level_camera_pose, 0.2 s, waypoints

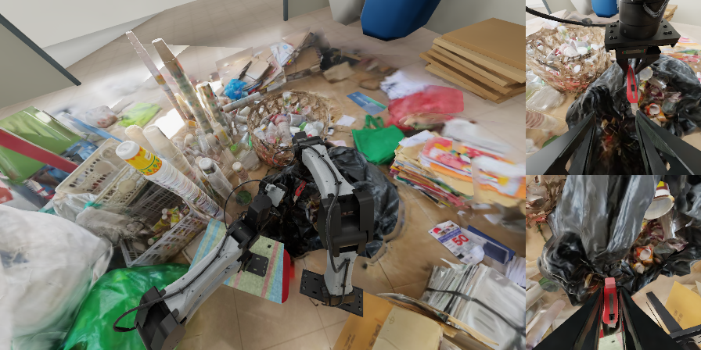R 107 622 312, 11 99 4, 81 -6 -59, 24. L -4 589 230, 51 49 71, 82 -1 -58, 55. Camera 966, -12 87 49, 99 14 0
R527656328511599504581494441024 L499647308551549571582499442055

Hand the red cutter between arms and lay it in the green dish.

R519653332511599511581498441010 L499651306551552569581499441056
